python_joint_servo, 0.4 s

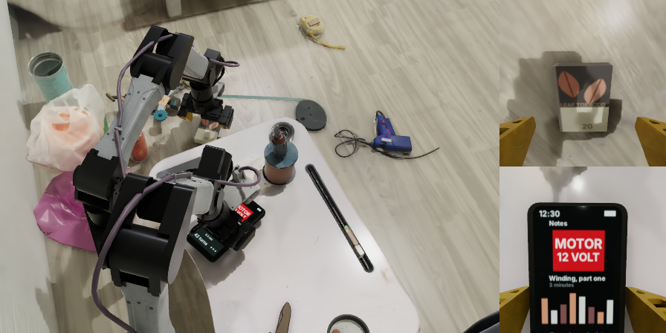R joints 53 106 49 -18 9 27, 226 82 298, 29 12 -95, 41 -91 1, 84. L joints 46 172 112 -26 0 -5, 327 521 61, 6 6 -100, 79 -62 1, 93. Camera 73 -411 1346, 20 49 -85, 92 -38 0
right.servo_j([0.917, 1.849, 0.860, -0.314, 0.164, 0.469])
right.gripper.move(0.084)
left.servo_j([0.805, 2.998, 1.953, -0.446, 0.004, -0.096])
left.gripper.move(0.093)

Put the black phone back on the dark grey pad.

right.servo_j([0.932, 1.804, 0.905, -0.332, 0.206, 0.501])
right.gripper.move(0.043)
left.servo_j([0.806, 2.994, 1.956, -0.452, 0.005, -0.095])
left.gripper.move(0.094)
